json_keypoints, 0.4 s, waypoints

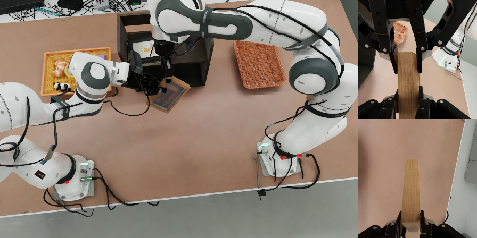R 279 -2 350, -46 3 -89, -88 -15 45, 29. L 256 22 311, -11 -83 -54, -90 -15 41, 29. Camera -145 -13 1113, 30 -2 -95, -11 -99 -1
{"right": {"points": [334.6, -5.0, 456.4, 301.1, 2.1, 338.8, 257.8, -5.4, 360.9]}, "left": {"points": [268.8, 121.7, 375.8, 233.4, 18.0, 320.9, 277.7, 25.5, 300.5]}}

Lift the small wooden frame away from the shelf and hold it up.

{"right": {"points": [334.1, -5.1, 455.8, 315.1, 4.4, 331.1, 244.2, -7.8, 366.7]}, "left": {"points": [268.6, 122.7, 376.5, 245.9, 21.1, 315.9, 263.9, 24.2, 307.4]}}
